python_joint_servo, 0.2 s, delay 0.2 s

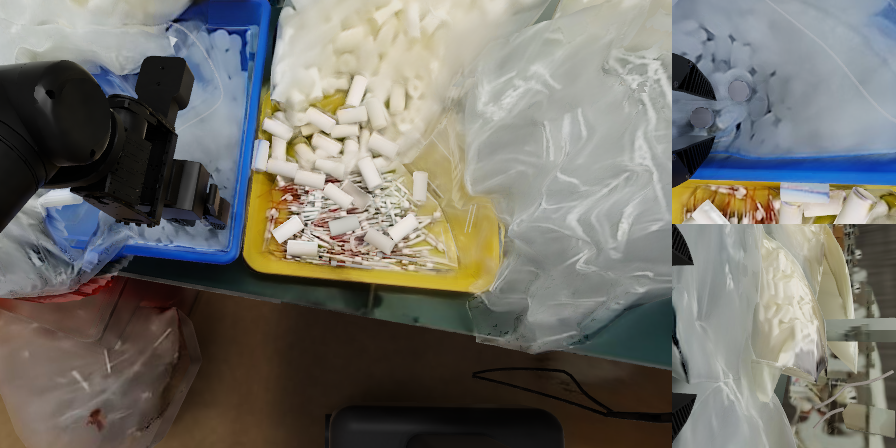R joints 9 -12 -57 -140 -3 55 77, 364 -437 246, 89 37 -27, 38 -92 -1, 94. L joints 49 110 30 -96 125 62 15, 349 405 42, -2 -14 -99, -11 -98 14, 30. Camera 175 241 780, 22 0 -97, 2 -100 1
right.servo_j([0.159, -0.206, -0.992, -2.440, -0.061, 0.968, 1.350])
right.gripper.move(0.094)
left.servo_j([0.859, 1.924, 0.527, -1.679, 2.178, 1.085, 0.260])
left.gripper.move(0.030)

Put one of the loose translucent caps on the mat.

left.servo_j([0.852, 1.910, 0.526, -1.690, 2.185, 1.079, 0.276])
left.gripper.move(0.011)
